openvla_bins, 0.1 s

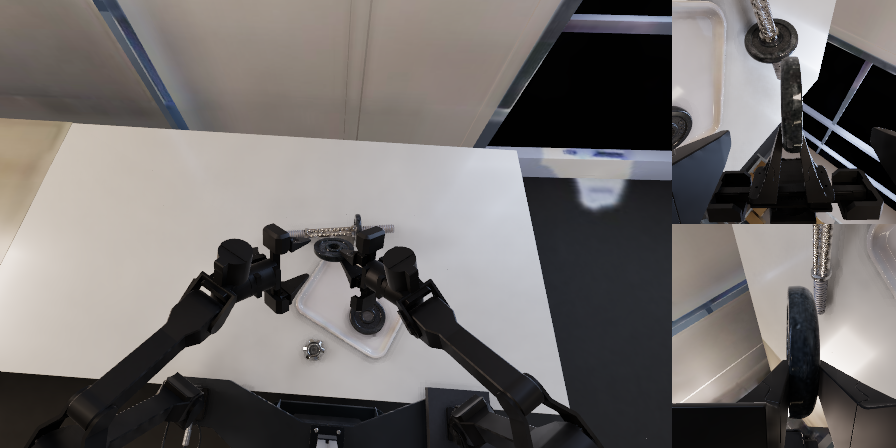R 17 72 767, -66 -36 66, -6 90 43, 13. L -67 77 738, 73 -25 63, 7 -90 -43, 86. Camera 914, 1 -43 -90

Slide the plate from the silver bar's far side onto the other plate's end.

130 127 129 131 132 126 0 128 128 128 128 128 128 255
